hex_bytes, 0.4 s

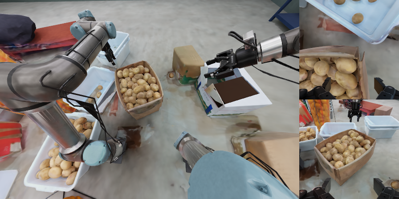R 274 342 336, -66 71 26, 36 0 93, 87. L -321 519 626, 20 97 -12, -20 16 97, 88. Camera 941, -3 89 45, 100 4 0

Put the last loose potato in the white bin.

80080080080080080002A3FF7B098B8757EE9B4013
